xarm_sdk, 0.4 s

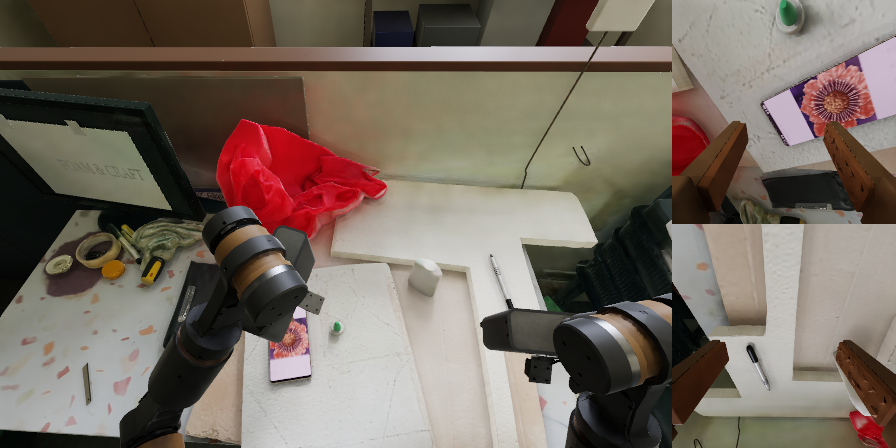R 437 -265 134, 28 -3 -96, 10 100 0, 60. L 495 83 140, 18 -6 -98, -92 34 -19, 42. Base. Camera 271 -1 646, 61 3 -79, 1 -100 -3
right.set_servo_cartesian([437.3, -265.1, 134.4, -180.0, 16.5, 174.3])
right.set_gripper_position(713)
left.set_servo_cartesian([494.6, 83.1, 139.6, -168.9, 0.2, -110.3])
left.set_gripper_position(492)
base.move(0.0, 0.0, 0.0)

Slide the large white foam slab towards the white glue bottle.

finish()
